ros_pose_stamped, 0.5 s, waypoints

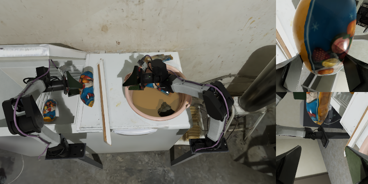R 292 46 567, 12 96 -25, 28 -28 -92, 87. L 308 311 524, 32 -88 -35, -7 -39 92, 76. Camera -172 21 1338, 48 -3 -88, -4 -100 1
right_pose: {position: {x: 0.2925, y: 0.0460, z: 0.5666}, orientation: {x: -0.788, y: -0.073, z: -0.134, w: 0.596}}
right_gripper: {position: 0.0870}
left_pose: {position: {x: 0.3080, y: 0.3105, z: 0.5239}, orientation: {x: 0.820, y: 0.059, z: 0.155, w: 0.548}}
left_gripper: {position: 0.0758}

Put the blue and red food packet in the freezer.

right_pose: {position: {x: 0.3033, y: 0.0063, z: 0.5530}, orientation: {x: -0.847, y: -0.181, z: -0.128, w: 0.483}}
left_pose: {position: {x: 0.2960, y: 0.3648, z: 0.4841}, orientation: {x: 0.870, y: 0.071, z: 0.121, w: 0.472}}
left_gripper: {position: 0.0360}
